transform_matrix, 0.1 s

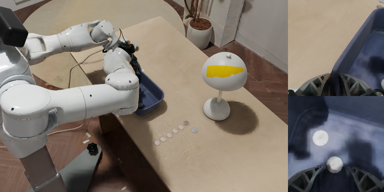R 477 66 10, 30 10 -95, 31 -95 0, 33. L 560 130 47, 38 -60 -71, -83 -56 4, 11. Camera -43 -792 1086, 38 55 -74, 82 -57 0
right matrix: 0.904 0.308 0.297 0.477 0.293 -0.951 0.097 0.066 0.312 -0.001 -0.950 0.010; gripper: 0.033
left matrix: 0.418 -0.827 0.376 0.560 -0.571 -0.561 -0.600 0.130 0.707 0.037 -0.707 0.047; gripper: 0.011

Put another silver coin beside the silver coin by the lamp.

right matrix: 0.904 0.309 0.296 0.477 0.294 -0.951 0.095 0.066 0.311 0.001 -0.950 0.006
left matrix: 0.420 -0.827 0.375 0.560 -0.571 -0.562 -0.599 0.130 0.706 0.037 -0.708 0.047; gripper: 0.003
